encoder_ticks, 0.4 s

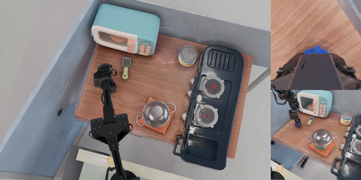R joints 26 29 7 3 55 -117, 328 161 26, -2 0 -100, 63 77 -1, 45. Camera 7 -35 1281, 25 7 -96, 28 -96 0
2348,2379,2125,2083,2676,718,45

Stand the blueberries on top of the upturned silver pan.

2257,2191,2208,2076,2776,764,0
